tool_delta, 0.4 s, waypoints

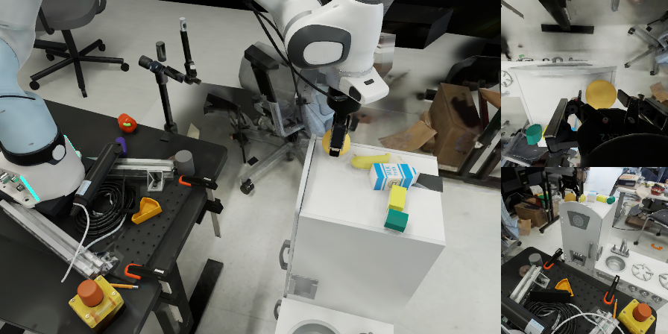R 202 616 677, 0 100 -1, 25 1 97, 84. Camera 744, 0 72 70, 100 0 0

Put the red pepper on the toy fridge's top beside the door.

R519493432501501495499
